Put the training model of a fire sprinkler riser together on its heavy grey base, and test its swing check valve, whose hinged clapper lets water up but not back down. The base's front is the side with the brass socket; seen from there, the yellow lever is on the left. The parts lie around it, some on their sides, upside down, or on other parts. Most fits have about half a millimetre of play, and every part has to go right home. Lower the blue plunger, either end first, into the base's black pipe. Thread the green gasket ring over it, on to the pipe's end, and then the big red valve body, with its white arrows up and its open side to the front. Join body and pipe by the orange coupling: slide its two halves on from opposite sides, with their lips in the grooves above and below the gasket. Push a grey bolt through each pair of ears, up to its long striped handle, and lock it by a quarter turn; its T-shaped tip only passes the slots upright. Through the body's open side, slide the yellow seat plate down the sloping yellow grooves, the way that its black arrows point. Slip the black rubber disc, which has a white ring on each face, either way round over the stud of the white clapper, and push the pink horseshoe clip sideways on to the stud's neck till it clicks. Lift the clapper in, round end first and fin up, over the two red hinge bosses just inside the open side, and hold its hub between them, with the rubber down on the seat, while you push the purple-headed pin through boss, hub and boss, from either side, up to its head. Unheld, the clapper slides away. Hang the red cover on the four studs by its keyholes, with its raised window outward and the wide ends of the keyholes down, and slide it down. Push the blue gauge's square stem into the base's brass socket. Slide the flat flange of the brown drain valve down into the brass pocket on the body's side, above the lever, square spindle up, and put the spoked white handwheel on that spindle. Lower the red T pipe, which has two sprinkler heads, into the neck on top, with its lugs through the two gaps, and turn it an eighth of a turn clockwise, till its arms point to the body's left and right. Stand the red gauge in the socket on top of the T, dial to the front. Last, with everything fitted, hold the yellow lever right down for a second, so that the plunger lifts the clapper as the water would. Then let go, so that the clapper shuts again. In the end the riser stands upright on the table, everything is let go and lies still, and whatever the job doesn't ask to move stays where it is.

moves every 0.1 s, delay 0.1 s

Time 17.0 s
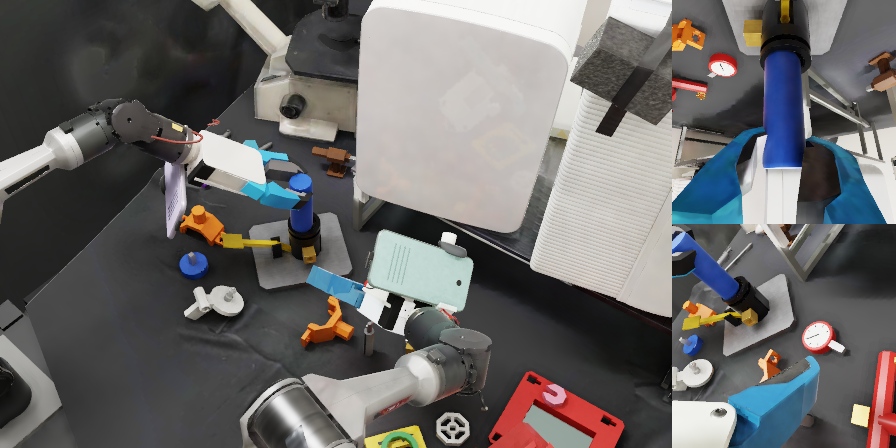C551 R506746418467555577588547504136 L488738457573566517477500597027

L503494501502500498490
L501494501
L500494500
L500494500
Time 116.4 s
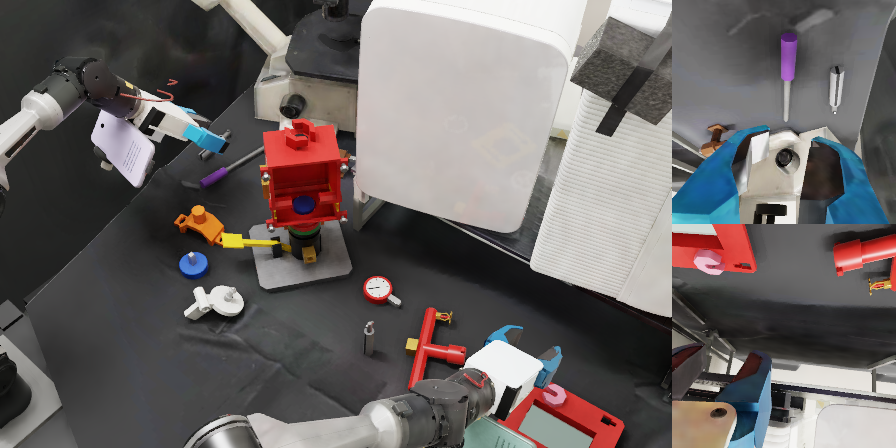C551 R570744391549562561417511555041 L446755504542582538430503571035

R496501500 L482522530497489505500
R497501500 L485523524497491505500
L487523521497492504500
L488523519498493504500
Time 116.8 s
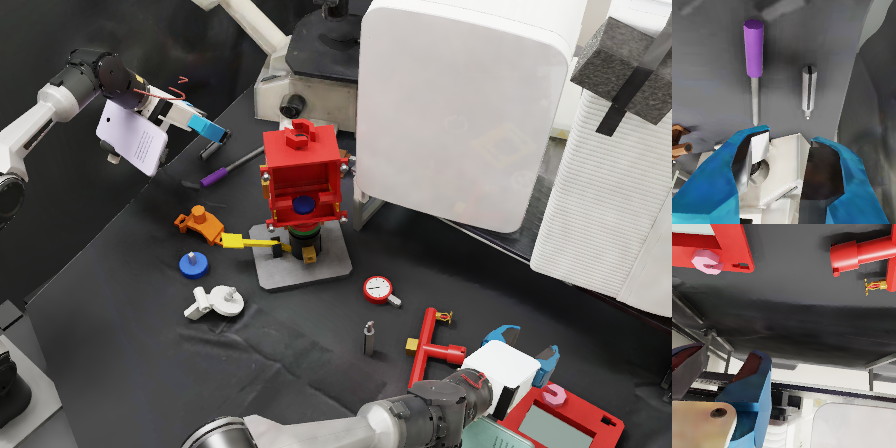C551 R569743391548562562417511554041 L443759514535584541422502562035

L490522515498494504500
L491519513498495504500
L492517512499496503500
L493516509499497503500
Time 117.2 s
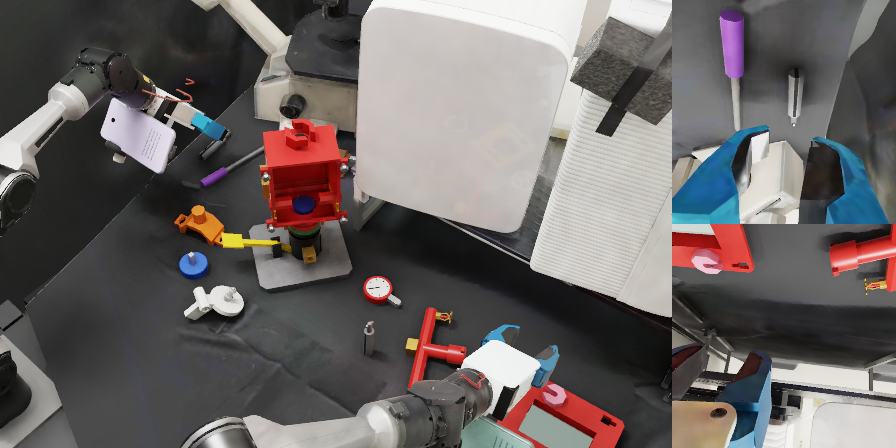C551 R568743391548562562417511554041 L442763518531586541418502557035

L494516509499497503500
L494515510499497503500
L494514509499497503500
L494512506499498503500
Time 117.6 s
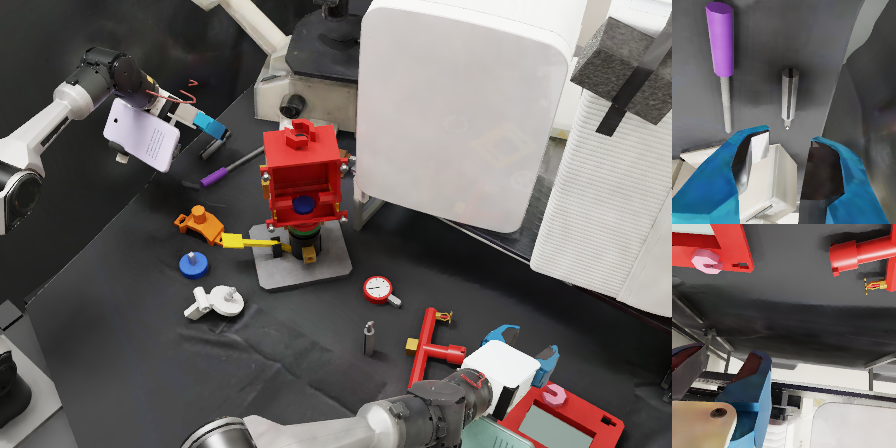C551 R568743391548562562417511554041 L441765521529586542416502555035

L495511503499499503500
L495510502
L496510502
L496511501
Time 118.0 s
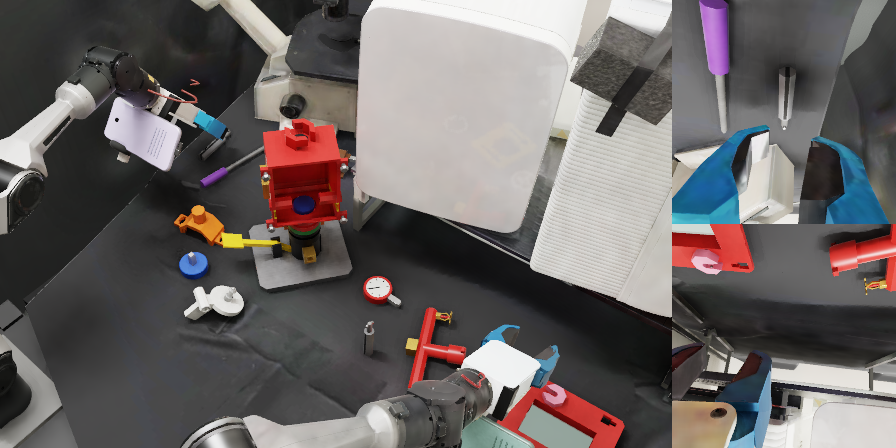C551 R568743391548562562417511554041 L441766521528586542416502554035

L495511501
L496509501
L498507500
L499504500
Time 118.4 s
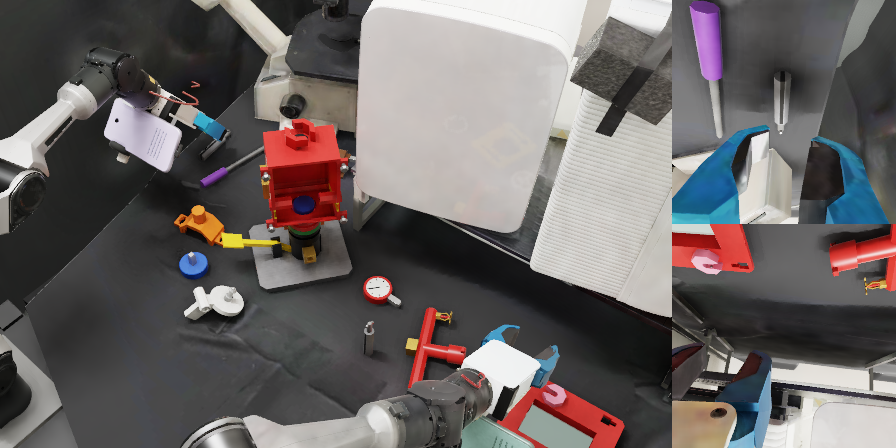C551 R568743391548562562417511554041 L440768522527587542416500554035

L500502500
hold
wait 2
L502508502
L503515504
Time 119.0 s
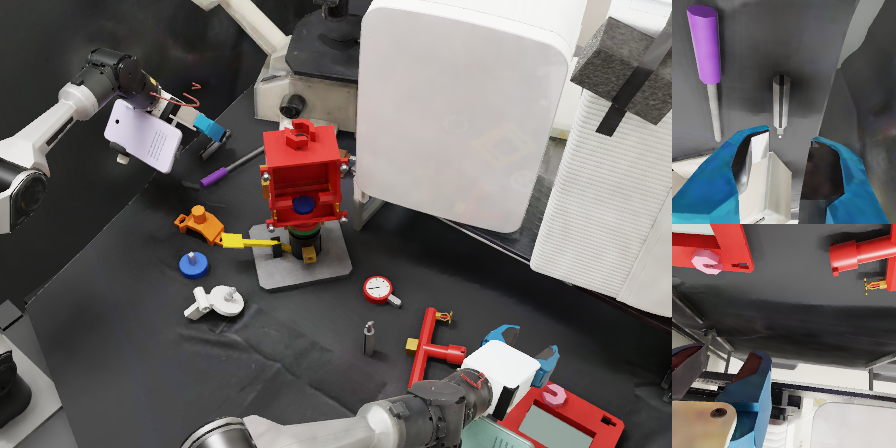C551 R568743391548562562417511554041 L440768522526587541416500554035

L503515505
L503513506
L503510506
L503507506
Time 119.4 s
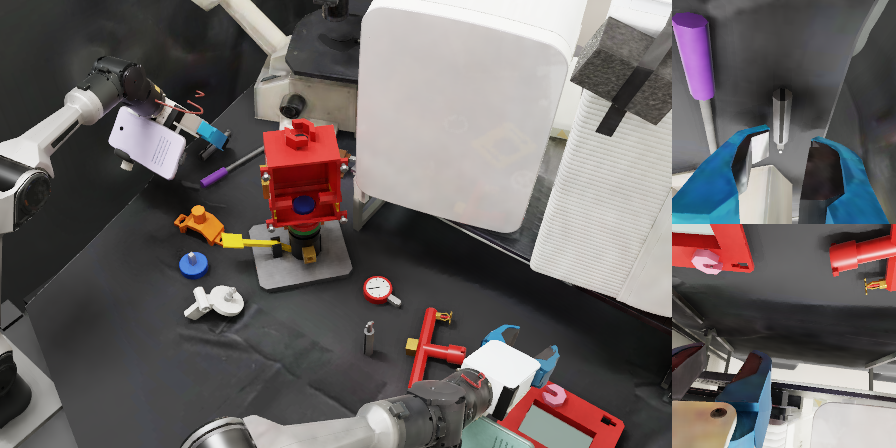C551 R568743391548562562417511554041 L441774522526588540416500554035

L503507505
L503507504
L503504503
L503504504
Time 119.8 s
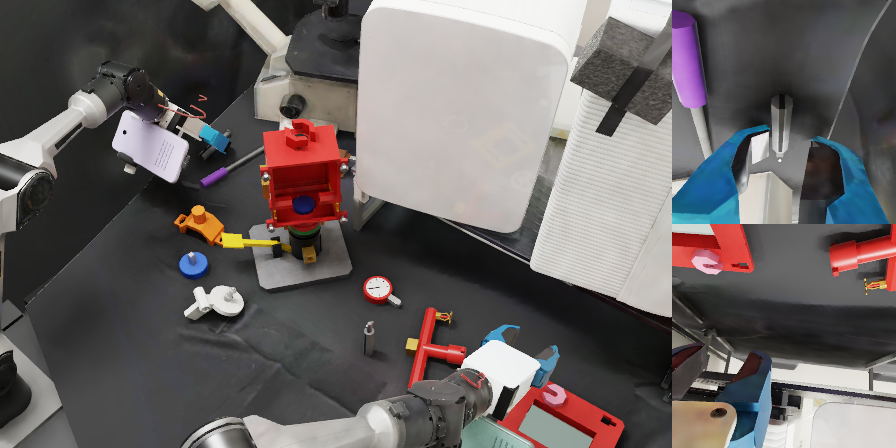C551 R568743391548562562417511554041 L441777523526588541416500554035

L503504504
L502503504
L502502502
L501502501
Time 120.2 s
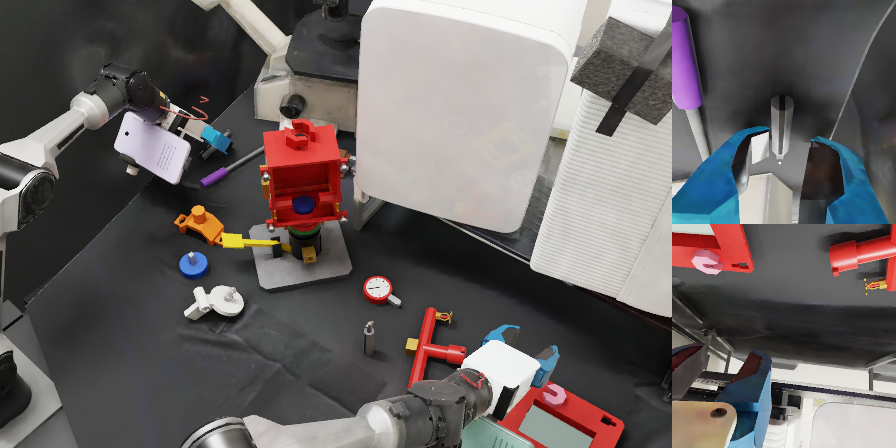C551 R568743391548562562417511554041 L442778524526587541416500554035

L501502500
L501502500
L501502500
L501502500
L500502500
hold
L500502499
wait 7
L500501499500500500465
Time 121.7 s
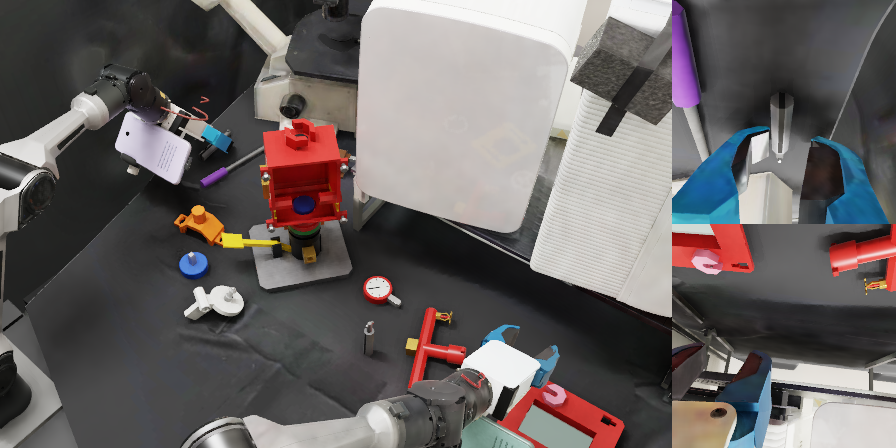C551 R568743391548562562417511554041 L442778525526587542416500554035

L500501499500500500465
L499501500499500500481
L497501500499500500490
L497501500500500500490
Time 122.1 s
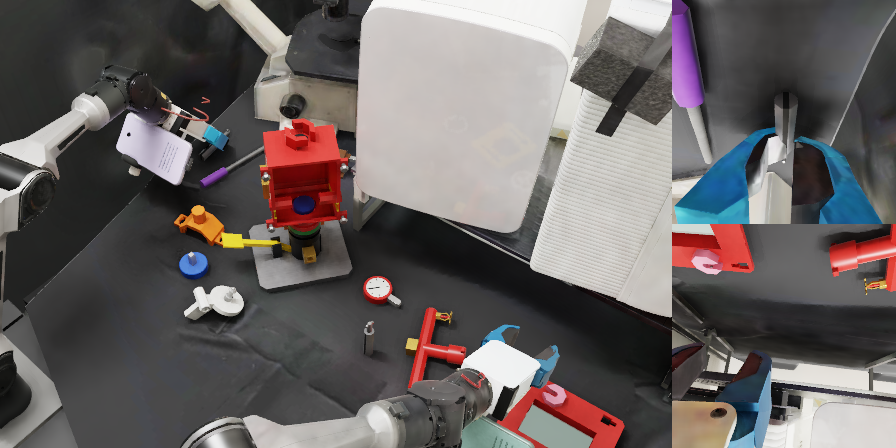C551 R568743391548562562417511554041 L443778524527587542416500554011

L497501500500500500490
L497486500
L498472499
L495461486
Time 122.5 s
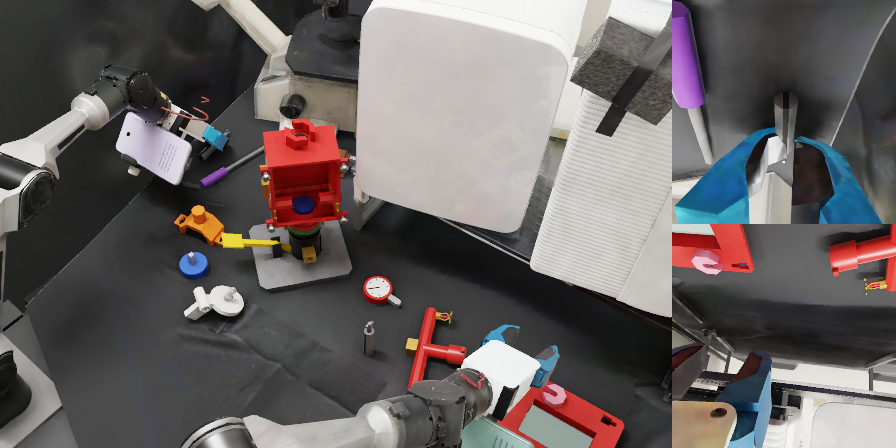C551 R568743391548562562417511554041 L442777523526588540416500554011

L492450477501501499490
L494450470503501499490
L497454466504502498490
L501461463504502498490
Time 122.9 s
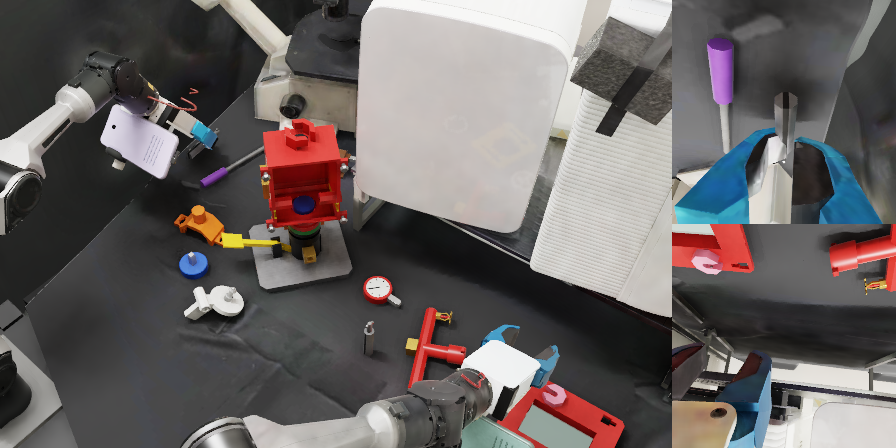C551 R568743391548562562417511554041 L438767514526589538417501555010

L503470474504502498490
L507471475504502498490
L509471471504502498490
L510469465504502497490
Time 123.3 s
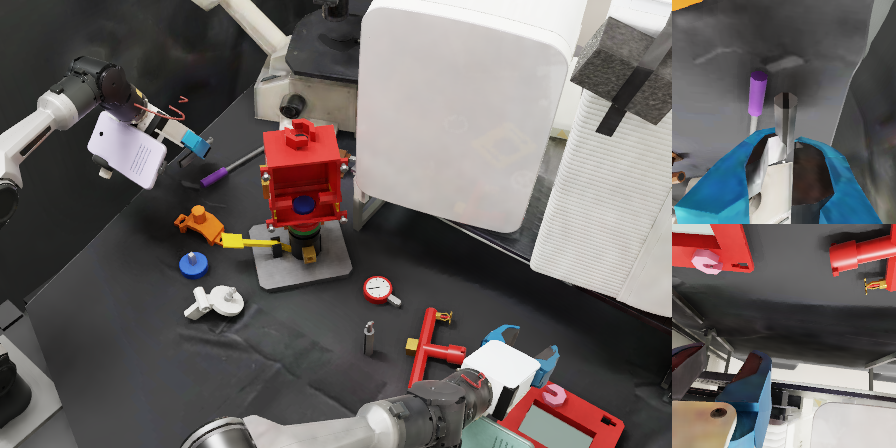C551 R568743391548562562417511554041 L438764504526589536418501558010

L509472474505501497490
L509474474505501497490
L511475472505501498490
L514474467505502498490
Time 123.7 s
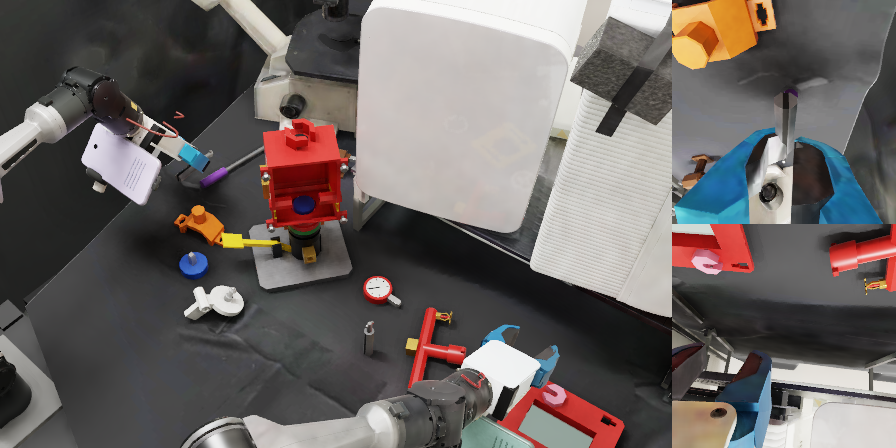C551 R568743391548562562417511554041 L439760492528589535420501560010

L513475477505501497490
L513477475505502497490
L514479471504502497490
L516479466504502497490
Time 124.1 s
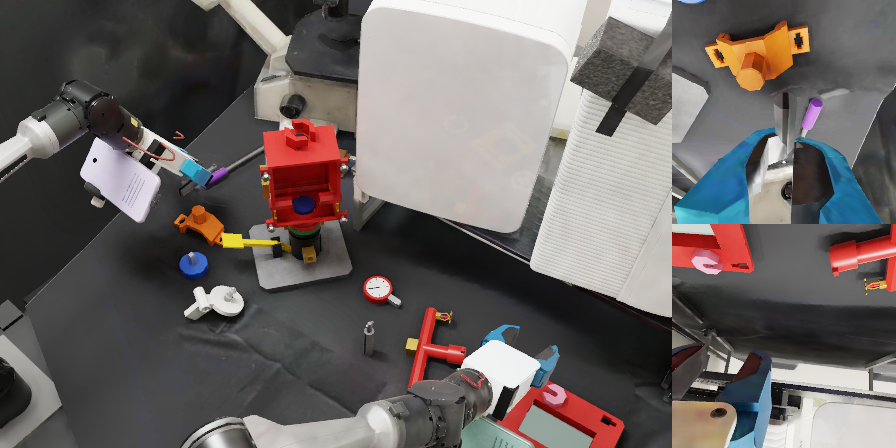C551 R568743391548562562417511554041 L442757481529589535422500562010

L514479475504501497490
L515481475504501497490
L516483471504502497490
L518484465504502497490
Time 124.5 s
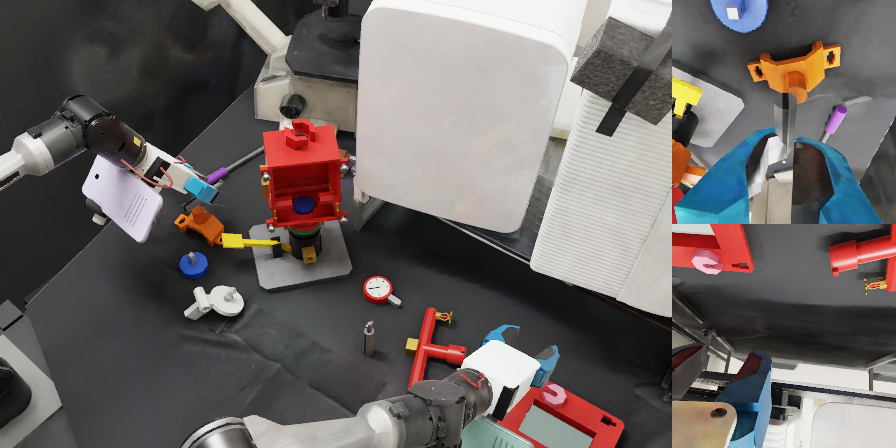C551 R568743391548562562417511554041 L446756470530589535424500565010

L515484474504501497490
L517484475504501496490
L519485473504502496490
L523486468503502496490
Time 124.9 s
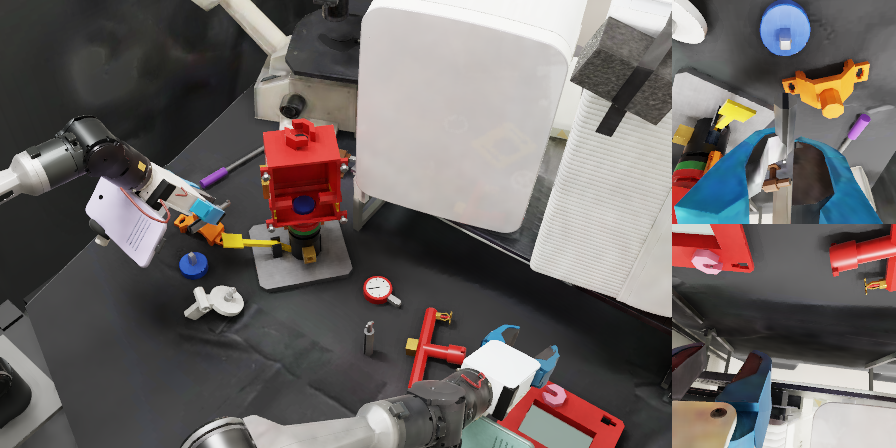C551 R568743391548562562417511554041 L451756457531589534426500568010

L519484476503502496490
L520485477503501496490
L522488474503502496490
L525490468503502496490
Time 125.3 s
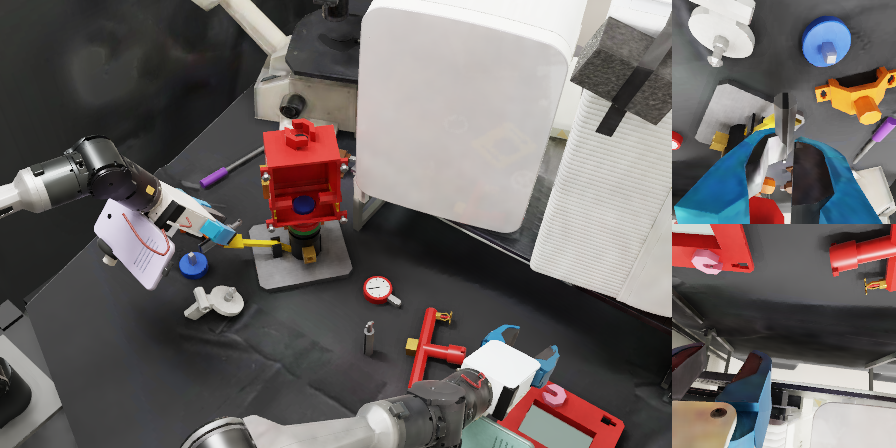C551 R568743391548562562417511554041 L456756449532589533428500570010

L520489475503502496490
L522489477503501496490
L526490476503502496490
L530493472503502495490
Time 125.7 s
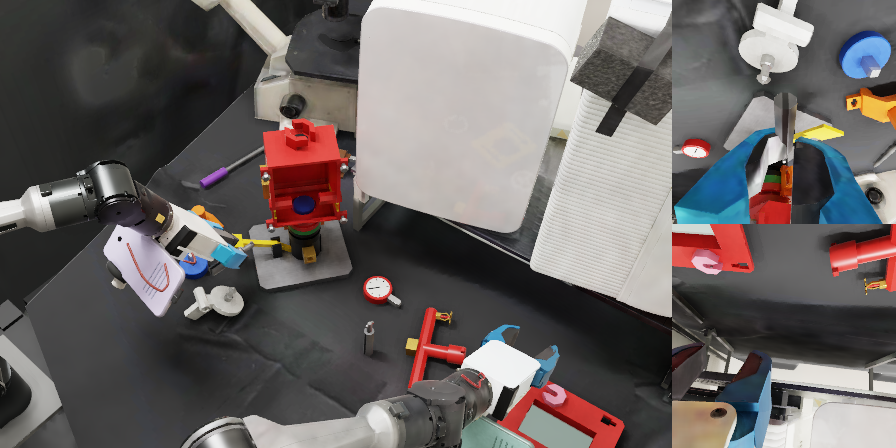C551 R568743391548562562417511554041 L462757437533589533431499572010

L525493479502502496490
L529495481502502495490
L534498480502502495490
L540499477503503495490
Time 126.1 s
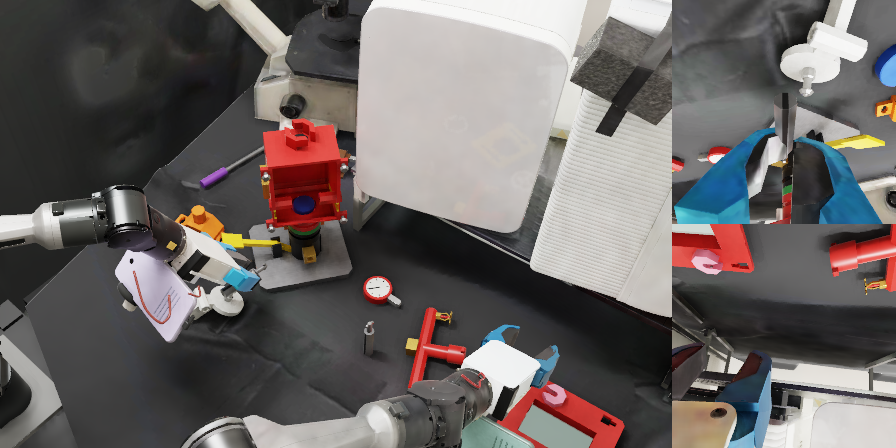C551 R568743391548562562417511554041 L468760429533589532433498574010

L534494483502502494490
L536496487502502494490
L540499488502502494490
L545503487502503494490
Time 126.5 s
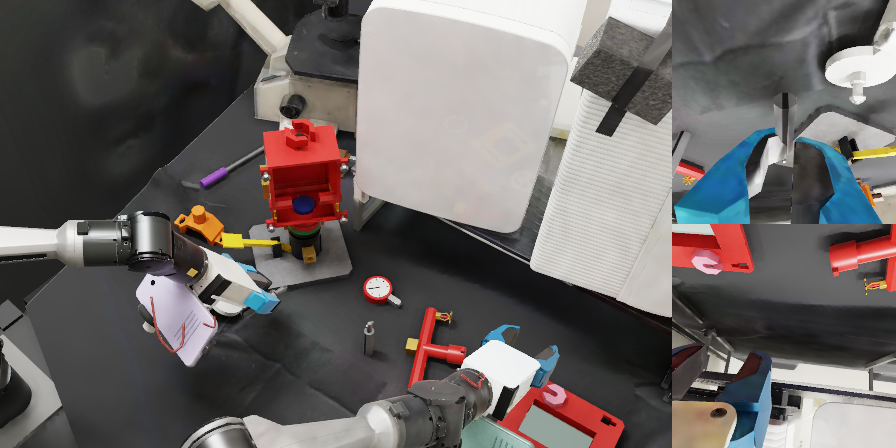C551 R568743391548562562417511554041 L477765423534589531434498575010

L537499489502502494490
L535501495502502494490
L533501499502501494490
L533502501502501494490
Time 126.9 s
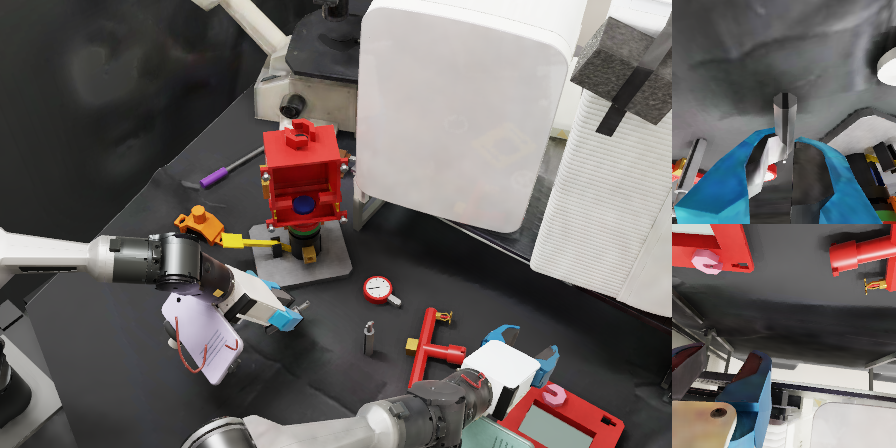C551 R568743391548562562417511554041 L484770420534589531436498577010

L531500500502501494490
L526495500501501494490
L520494499501501494490
L516494499501501495490
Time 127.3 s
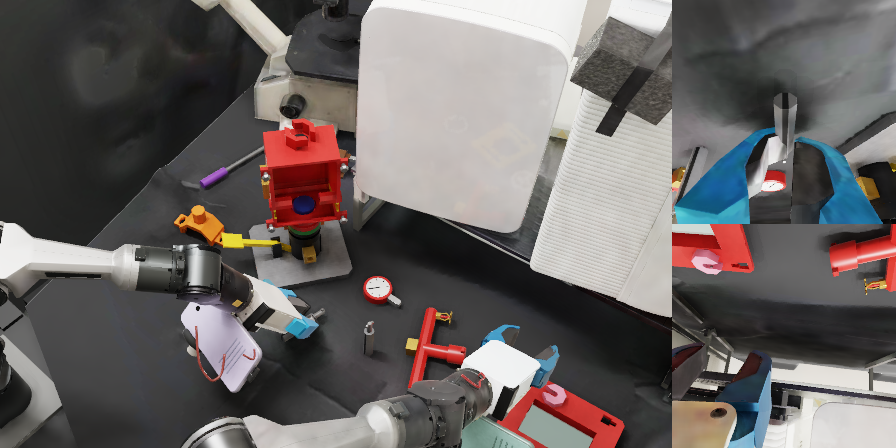C551 R568743391548562562417511554041 L490775420535588531436498577010

L514495499501501495490
L511497500502501495490
L510498500502501495490
L510498500501501496490
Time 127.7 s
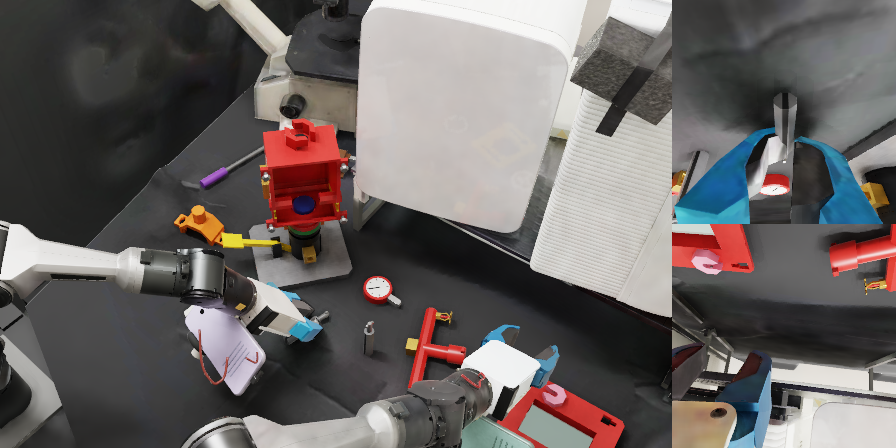C551 R568743391548562562417511554041 L491777420536588531437499577010

L509498499501500496490
L508498498501500497490
L506497498
L505497498
